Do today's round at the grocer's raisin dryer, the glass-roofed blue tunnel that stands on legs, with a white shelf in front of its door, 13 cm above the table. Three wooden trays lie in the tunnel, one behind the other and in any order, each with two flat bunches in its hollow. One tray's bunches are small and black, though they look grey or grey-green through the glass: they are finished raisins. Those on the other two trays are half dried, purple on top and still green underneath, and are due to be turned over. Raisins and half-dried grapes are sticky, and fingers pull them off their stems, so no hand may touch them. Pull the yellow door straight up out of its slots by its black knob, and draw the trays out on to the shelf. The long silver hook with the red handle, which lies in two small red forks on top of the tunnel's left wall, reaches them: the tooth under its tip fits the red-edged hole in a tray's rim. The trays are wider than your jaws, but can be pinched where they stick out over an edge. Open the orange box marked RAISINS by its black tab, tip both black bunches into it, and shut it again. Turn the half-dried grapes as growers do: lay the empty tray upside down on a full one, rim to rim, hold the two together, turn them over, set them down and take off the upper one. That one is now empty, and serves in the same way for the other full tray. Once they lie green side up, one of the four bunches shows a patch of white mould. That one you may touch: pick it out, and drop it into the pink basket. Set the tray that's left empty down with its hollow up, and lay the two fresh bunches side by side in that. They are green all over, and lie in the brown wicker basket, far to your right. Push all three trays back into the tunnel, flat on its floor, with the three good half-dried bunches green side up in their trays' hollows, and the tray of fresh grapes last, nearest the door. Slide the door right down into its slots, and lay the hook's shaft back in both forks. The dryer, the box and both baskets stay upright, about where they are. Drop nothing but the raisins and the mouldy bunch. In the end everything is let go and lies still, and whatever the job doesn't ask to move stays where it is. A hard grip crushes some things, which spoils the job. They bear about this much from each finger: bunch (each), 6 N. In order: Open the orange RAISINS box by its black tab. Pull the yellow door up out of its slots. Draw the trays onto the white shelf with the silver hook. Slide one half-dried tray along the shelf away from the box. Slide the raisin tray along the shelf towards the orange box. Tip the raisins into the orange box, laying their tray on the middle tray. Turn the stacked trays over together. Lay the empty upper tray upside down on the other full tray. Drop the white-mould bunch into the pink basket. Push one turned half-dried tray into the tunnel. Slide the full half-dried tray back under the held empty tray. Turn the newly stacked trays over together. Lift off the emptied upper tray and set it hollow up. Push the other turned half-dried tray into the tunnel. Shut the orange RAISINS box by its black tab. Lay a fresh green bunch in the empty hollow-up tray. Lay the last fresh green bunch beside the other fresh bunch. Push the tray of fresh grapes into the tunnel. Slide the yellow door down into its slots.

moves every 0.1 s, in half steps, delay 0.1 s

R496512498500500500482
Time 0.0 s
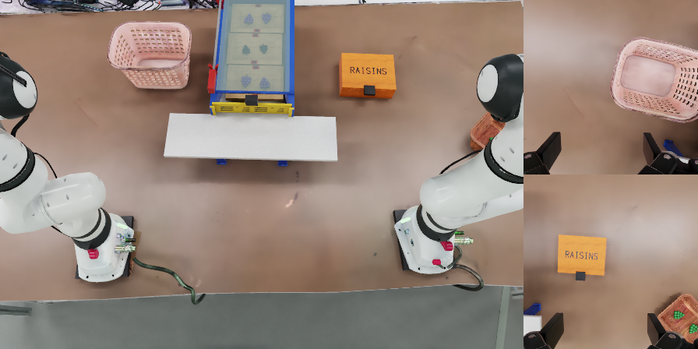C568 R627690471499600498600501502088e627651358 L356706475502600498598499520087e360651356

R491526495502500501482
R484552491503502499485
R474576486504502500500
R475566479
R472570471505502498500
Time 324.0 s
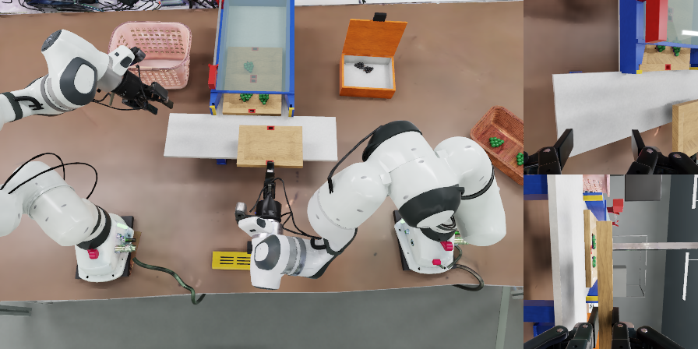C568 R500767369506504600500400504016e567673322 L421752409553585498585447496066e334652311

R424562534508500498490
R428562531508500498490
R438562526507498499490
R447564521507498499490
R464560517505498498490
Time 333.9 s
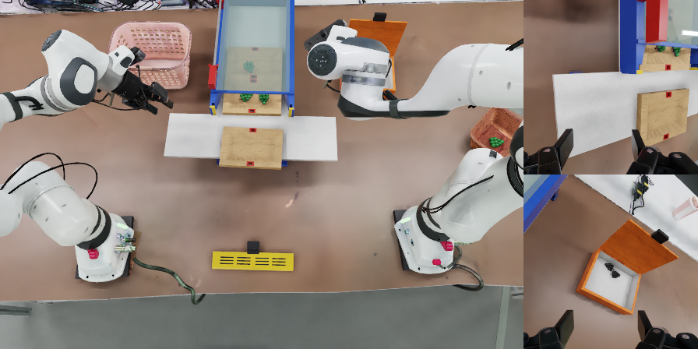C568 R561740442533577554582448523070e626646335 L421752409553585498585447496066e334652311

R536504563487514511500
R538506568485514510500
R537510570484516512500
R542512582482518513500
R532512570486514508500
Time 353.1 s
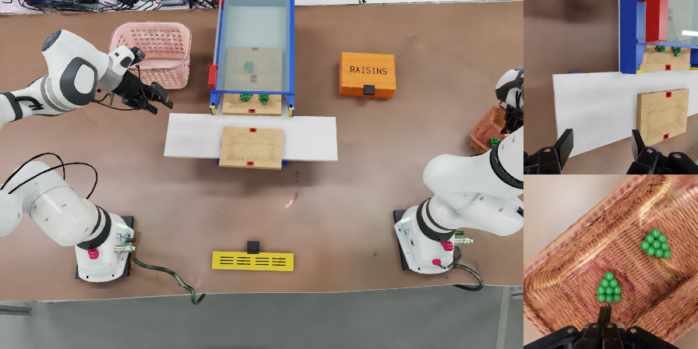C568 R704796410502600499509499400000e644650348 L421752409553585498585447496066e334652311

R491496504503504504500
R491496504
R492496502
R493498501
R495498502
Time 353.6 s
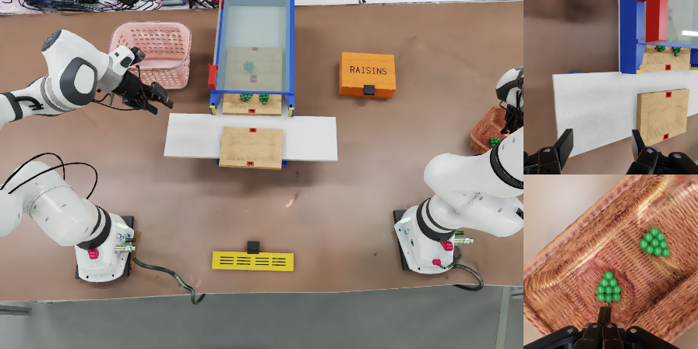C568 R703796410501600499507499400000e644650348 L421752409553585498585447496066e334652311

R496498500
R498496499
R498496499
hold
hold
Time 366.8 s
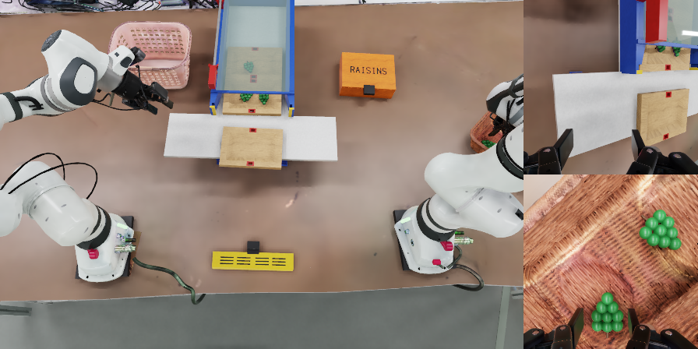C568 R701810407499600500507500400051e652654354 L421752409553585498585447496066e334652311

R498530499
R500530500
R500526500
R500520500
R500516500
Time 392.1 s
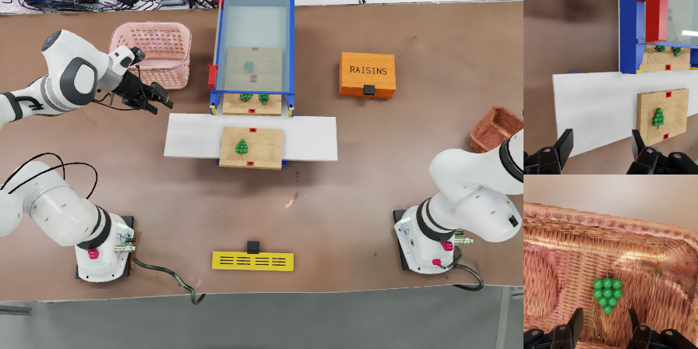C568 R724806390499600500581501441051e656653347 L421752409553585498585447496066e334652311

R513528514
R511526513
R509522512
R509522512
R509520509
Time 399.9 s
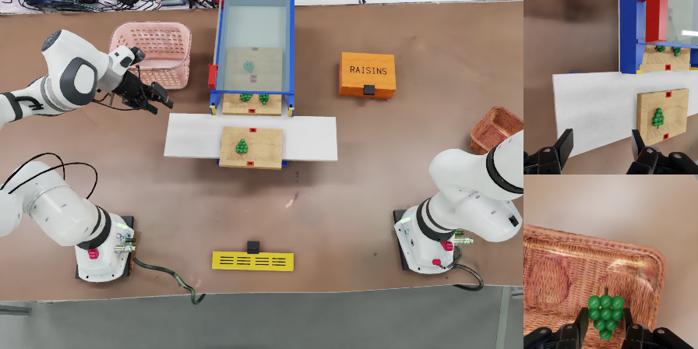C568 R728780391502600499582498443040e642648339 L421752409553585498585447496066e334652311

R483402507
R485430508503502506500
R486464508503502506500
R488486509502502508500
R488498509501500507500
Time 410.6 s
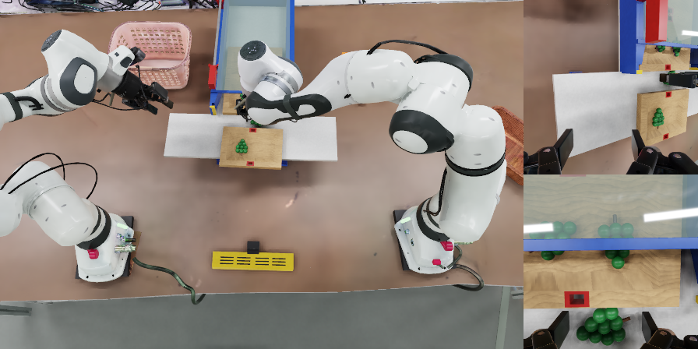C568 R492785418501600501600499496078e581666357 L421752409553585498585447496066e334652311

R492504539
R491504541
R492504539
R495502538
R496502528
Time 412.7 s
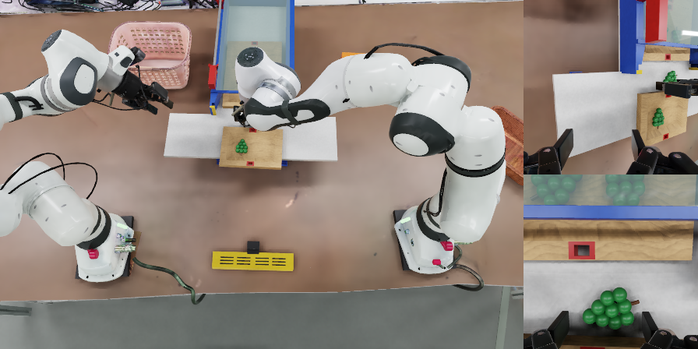C568 R490786412501600500600499499078e580665356 L421752409553585498585447496066e334652311

R509494471
R508494468
R508494468
R509494471
R509494475
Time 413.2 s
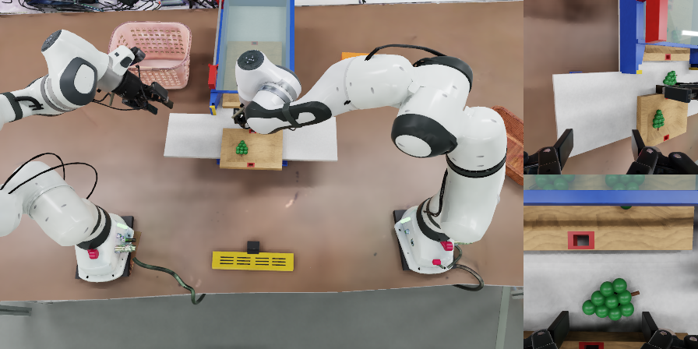C568 R490786410501600500600499498078e581665355 L421752409553585498585447496066e334652311

R509494480
R510494482
R510494482
R509494484
R507494488
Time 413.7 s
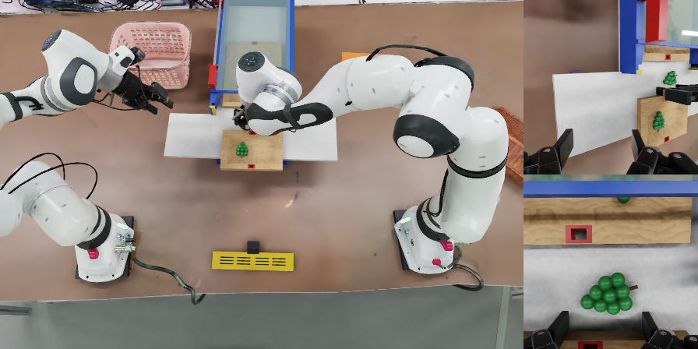C568 R490786408500600500600500497078e582664354 L421752409553585498585447496066e334652311

R504496493
hold
hold
R498502504
R498502504
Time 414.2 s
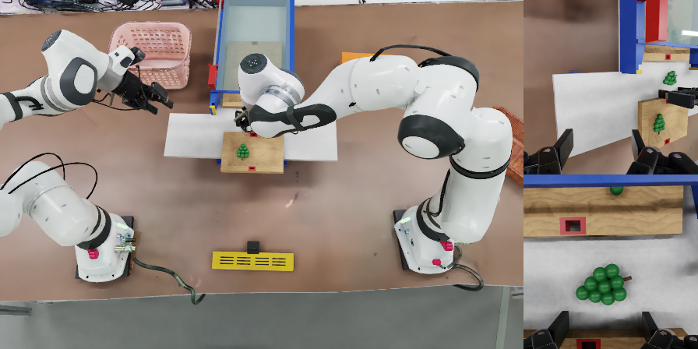C568 R491785406500600500600500497078e583663353 L421752409553585498585447496066e334652311

R498502504
R498502504
R498502504
R496502503
R496502503
R496502503
R496502503
R496502503
R496502503
R498502504
R498502504
R498502504
R498502504
R498500504
R498500504
R496492507
R499484511
R500466513
R505452516
R509436516499496497460
R514424512497492496460
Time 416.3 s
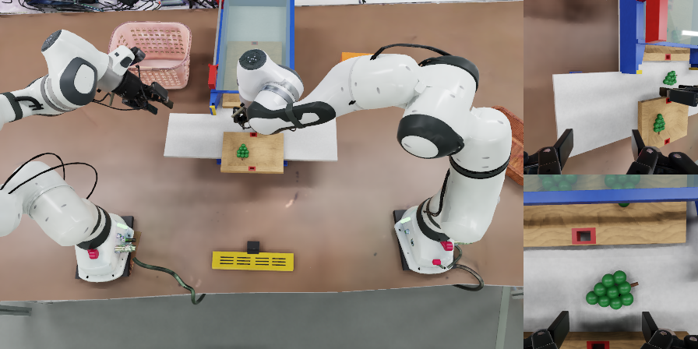C568 R489782409498600501600502496077e583663353 L421752409553585498585447496066e334652311

R519434508497478496460
R520448504498464495460
R524466502498454495460
R523478499498448495460
R524482497498444495463
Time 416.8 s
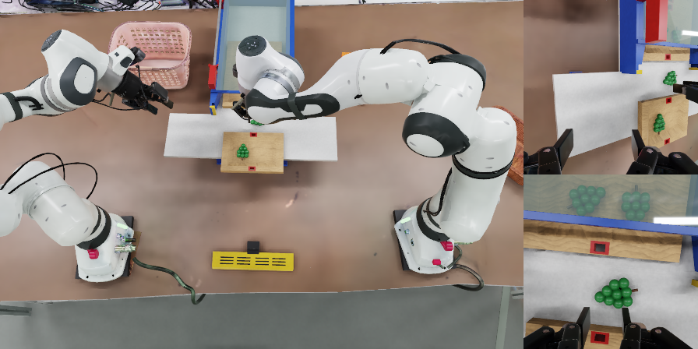C568 R489774412498600501599502511032e585661353 L421752409553585498585447496066e334652311

R524482497498442495473
R523480499500442496483
R523478499500442496492
R525476500501442494500
R525476500501440494500
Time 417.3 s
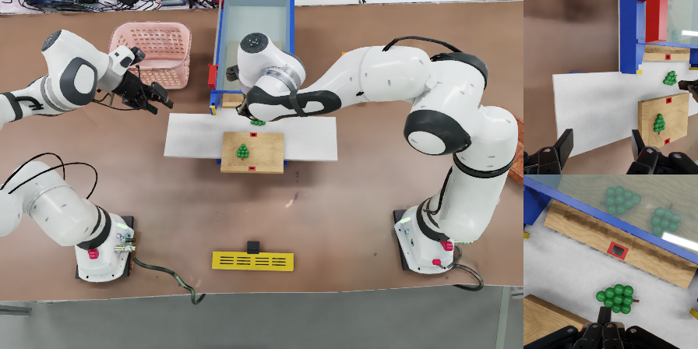C568 R489773413497600500590503543000e586661354 L421752409553585498585447496066e334652311

R525476500501440494500
R525476500501440494500
R525476500501442494500
R524476502501442494500
R524476502501442494500
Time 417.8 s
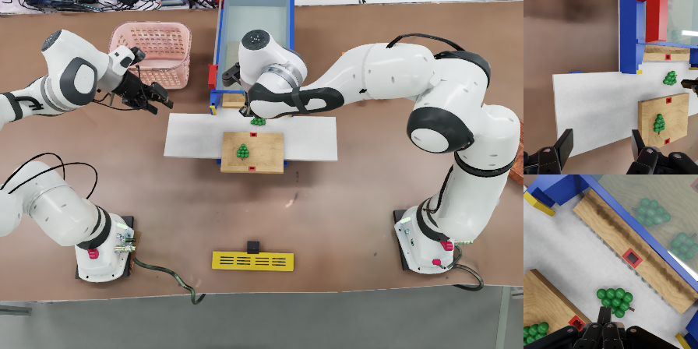C568 R490771414497600499571502571000e587661355 L421752409553585498585447496066e334652311

R524478502501442494500
R524478502501440494500
R524478502503440495500
R524476502503440495500
R524476502503442495500
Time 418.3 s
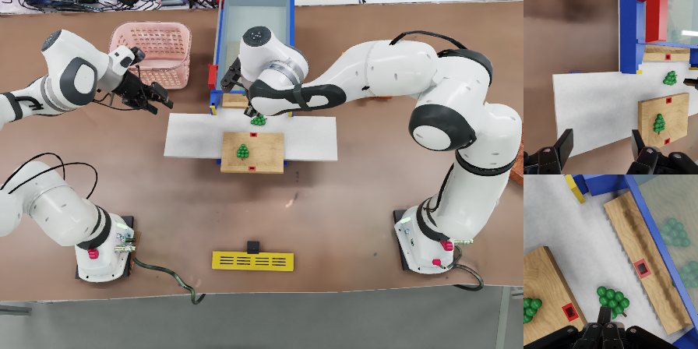C568 R491770415497600499543502590000e589660356 L421752409553585498585447496066e334652311

R524476502501442494500
R526476503501442494500
R526476503501442494500
R523478504503440495500
R524478502503440495500
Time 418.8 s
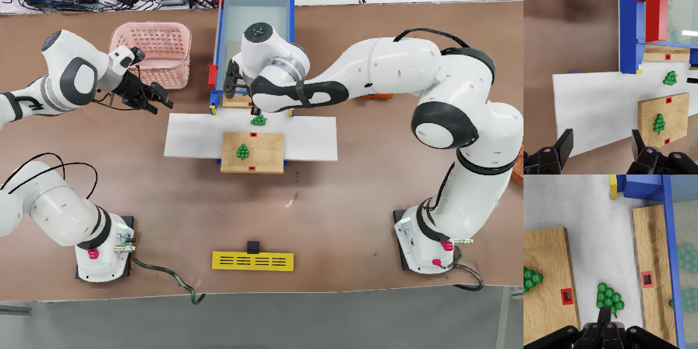C568 R491768416498600499511501599000e590660357 L421752409553585498585447496066e334652311

R524478502503440495500
R524478502503448495500
R522478501503454495500
R523480499501468494500
R522482498501478494500
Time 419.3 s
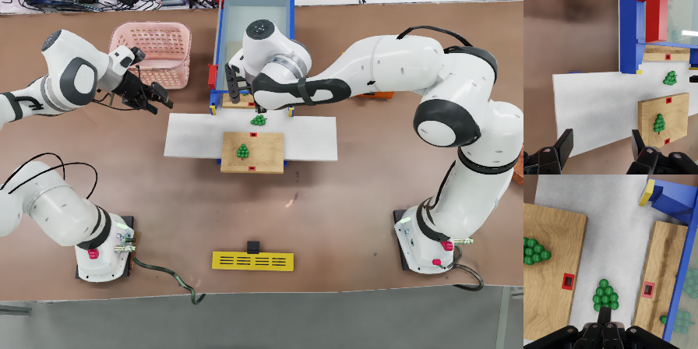C568 R492767417497600499481500598000e591660357 L421752409553585498585447496066e334652311

R520484497501486494500
R520484497501490494500
R518484496503492495500
R518486496503494495500
R515486497502496496500
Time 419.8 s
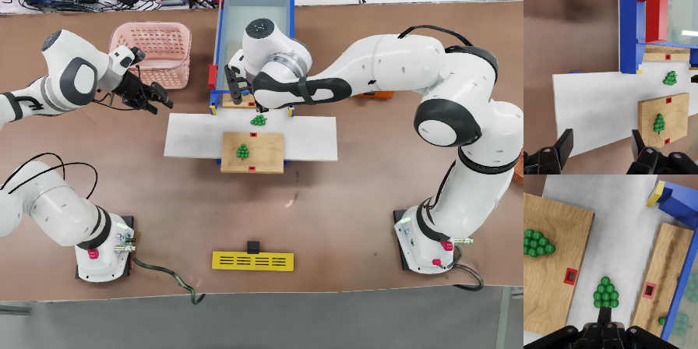C568 R493766417499600499475501597000e591659357 L421752409553585498585447496066e334652311

R513490498
R510496499
R505500498
R504504497
R502506496
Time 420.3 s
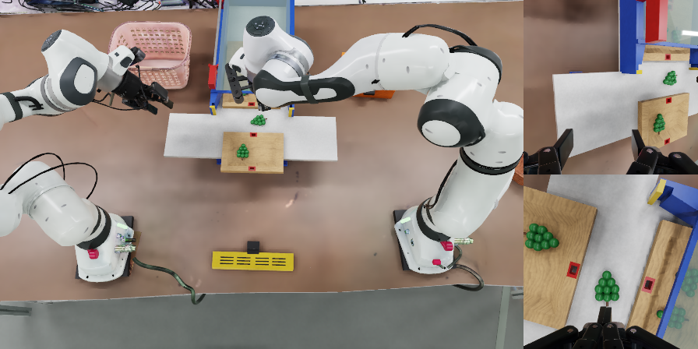C568 R494764417500600500473500596000e592659357 L421752409553585498585447496066e334652311

R502504496
hold
hold
hold
hold
hold
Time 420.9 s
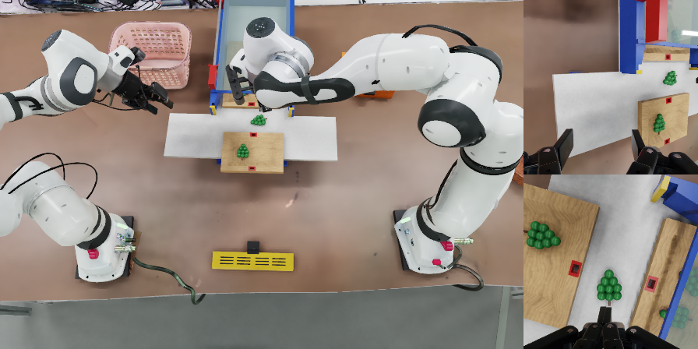C568 R495765416500600499473501596000e592658356 L421752409553585498585447496066e334652311

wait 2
R496502503
R496502503500500500540
R497502501500500500540
R497502501500500500540
R497502501500500500538
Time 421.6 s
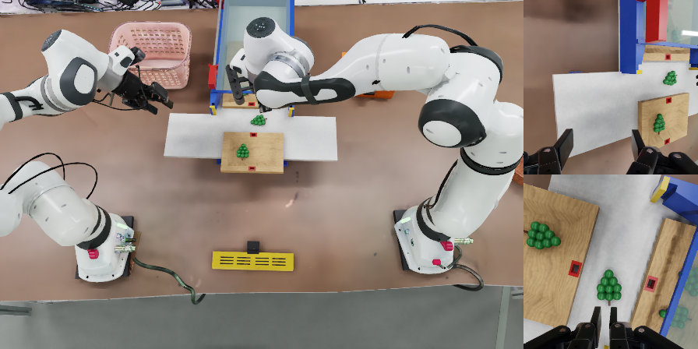C568 R495765416500600499473501596017e592658356 L421752409553585498585447496066e334652311

R497502501500500500529
R497502501500500500520
R499502502500500500511
hold
hold
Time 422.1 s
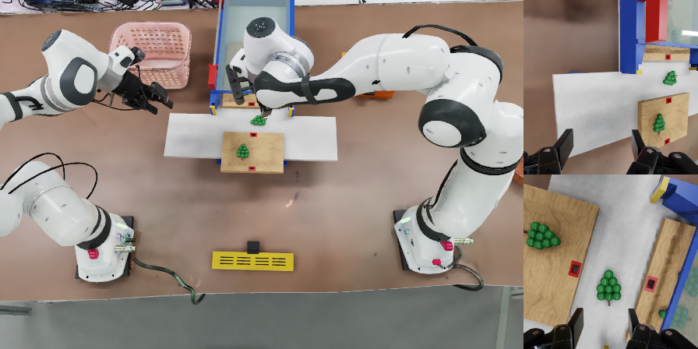C568 R495765416500600500473500596051e592658356 L421752409553585498585447496066e334652311

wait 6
R496510500
R491518500
R485534499
R480548496
R474556493
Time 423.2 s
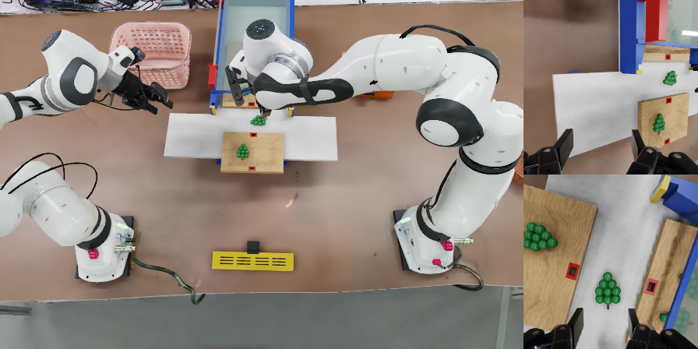C568 R494767417500600499473501596051e591659357 L421752409553585498585447496066e334652311

R474558493
R478542495
R483536498
R488528500
R490518501
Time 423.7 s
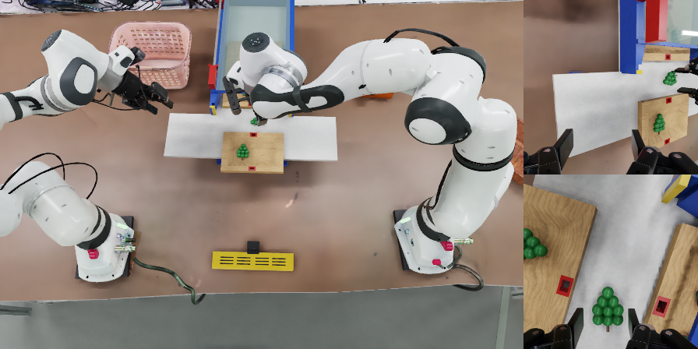C568 R491777415500600499472501596051e587663360 L421752409553585498585447496066e334652311

R493518501
R493516501
R494518499
R496516500
R496516498
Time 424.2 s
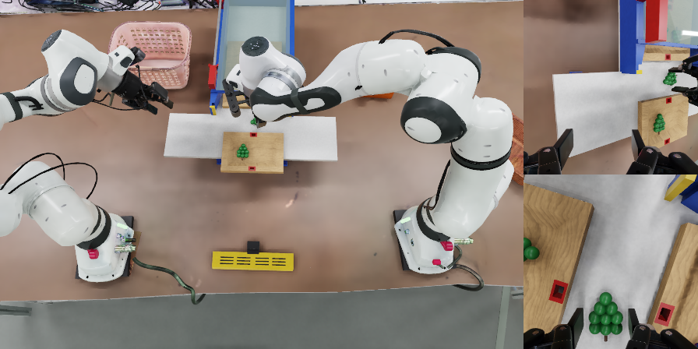C568 R491781416500600499472501596051e586664361 L421752409553585498585447496066e334652311

R496516498
R496516498
R498512499
R498506499
hold
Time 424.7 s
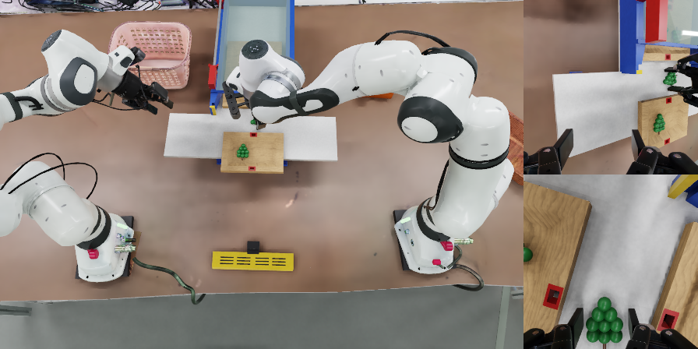C568 R490784416500600499472501596051e585665362 L421752409553585498585447496066e334652311

hold
hold
hold
R499498497503502499490
R501498498503502499490
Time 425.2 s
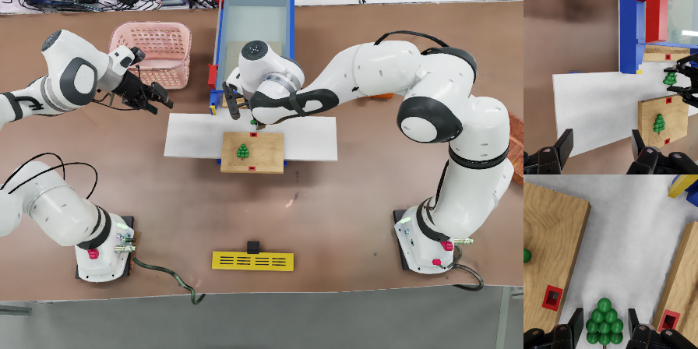C568 R490784416500600499473501596049e585665362 L421752409553585498585447496066e334652311

R500498500500500500493
hold
R504500502
hold
hold
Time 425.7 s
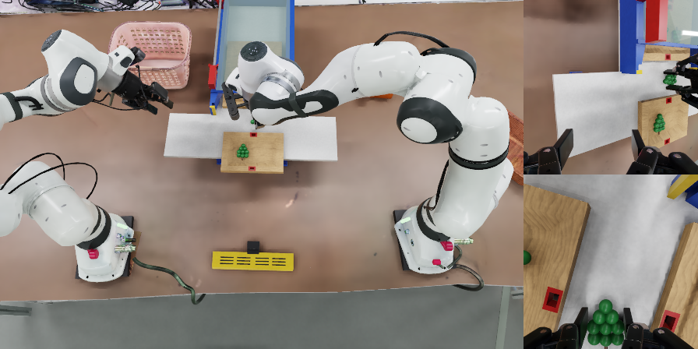C568 R490784416500600500473500596041e585665362 L421752409553585498585447496066e334652311

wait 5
R501492498
R501484498
R502466496
R501450494
R502428488
R504414480
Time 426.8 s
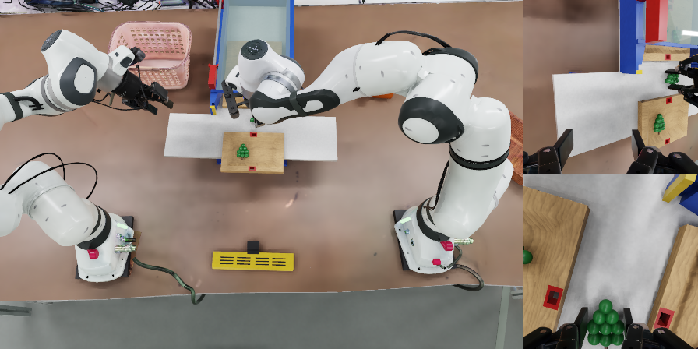C568 R490781416499600501473499596041e586664361 L421752409553585498585447496066e334652311

R504418475
R501428473
R499452477
R499474481
R500488484
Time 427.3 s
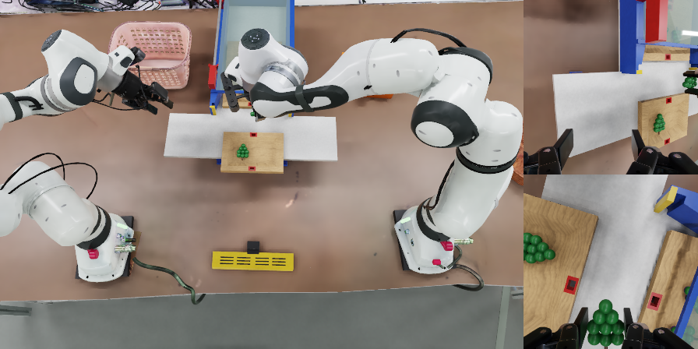C568 R490770415499600502473498596041e589660357 L421752409553585498585447496066e334652311

R499494486
R499494486
R498494487
R497494489
R496492495
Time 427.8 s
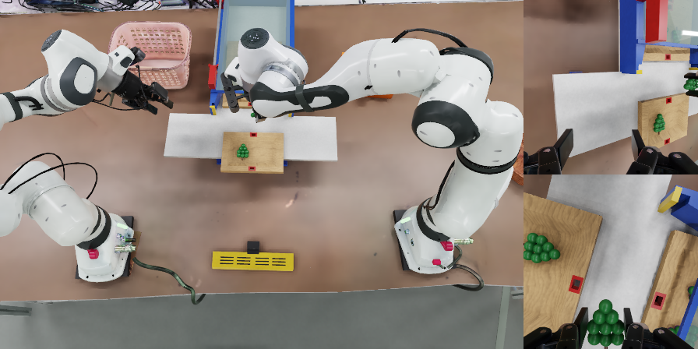C568 R491769413500600500473500596041e590660357 L421752409553585498585447496066e334652311

R496494498
R497498501
R498500504
hold
R501502503
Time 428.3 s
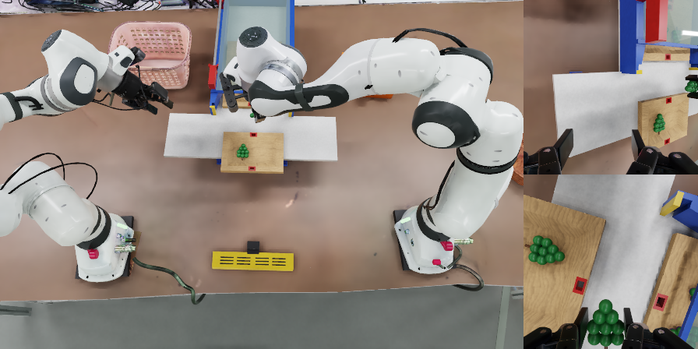C568 R490768412500600499473501596041e589660357 L421752409553585498585447496066e334652311

hold
hold
hold
hold
hold
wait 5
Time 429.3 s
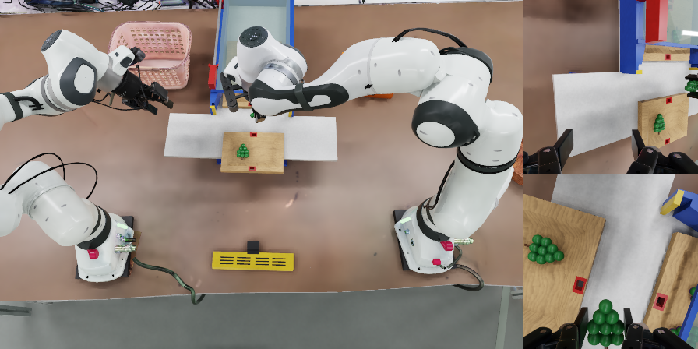C568 R490769413500600499473501596041e589660357 L421752409553585498585447496066e334652311

R499500502502502501500e498500499
R498500499502506501500e499500497
R498500495502512501500e500498496
R499500490503522499500e499498493
R499500486503530499500e501496489
R500500479503538499500e500494487
R503500474503544499500e502492483
R505498471503552499500e504490480
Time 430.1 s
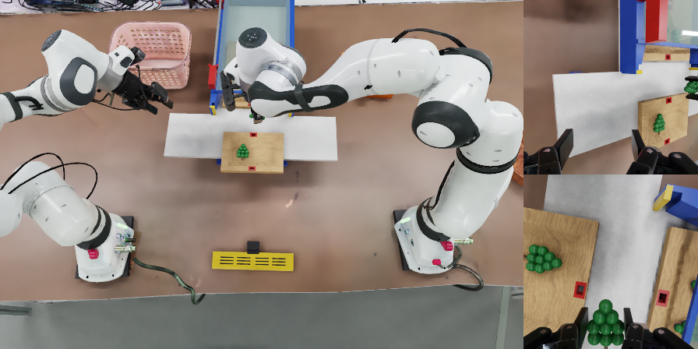C568 R490769411500600499486501599041e589660357 L421752409553585498585447496066e334652311

R508498468503556499500e507488474
R512496466503562499500e509484471
R516494463503566499500e513482468
R518492462503570499500e516480466
R521490461503572499500e519478465
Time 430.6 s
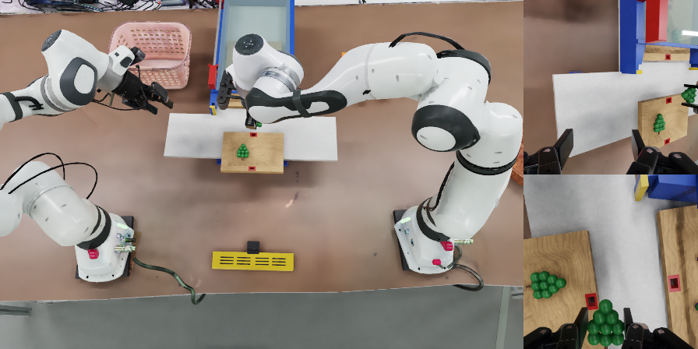C568 R488769406500600498520502598041e589660355 L421752409553585498585447496066e334652311

R524490461504574500500e520478463
R525490459504576500500e523476462
R525490459504578500500e523476462
R524490461504578500500e523478462
R523492462504578500500e524478465
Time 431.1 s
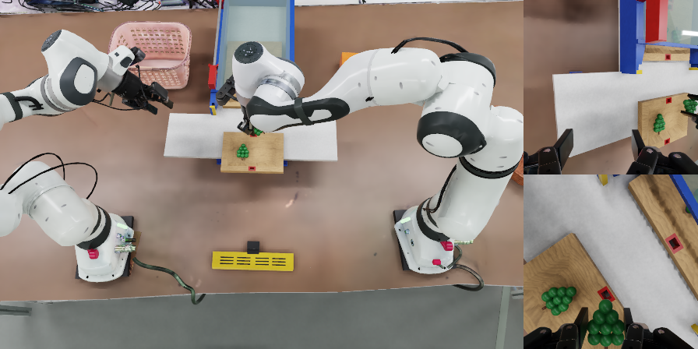C568 R489769400501600498560501580041e590658351 L421752409553585498585447496066e334652311

R523492462504578500500e525478466
R523492462504576502500e524480468
R522492464504572502500e526480469
R524492465505570503500e526480469
R522492469505566503500e527480471
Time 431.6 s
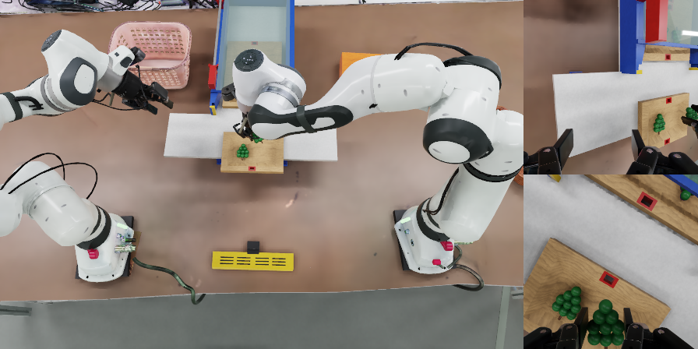C568 R490768394502600498589500546041e591657348 L421752409553585498585447496066e334652311

R521494470505562503500e527482471
R520494472504558505500e525482475
R518494476504552505500e524484477
R517494477503546504500e523484478
R518494480503538504500e522486480
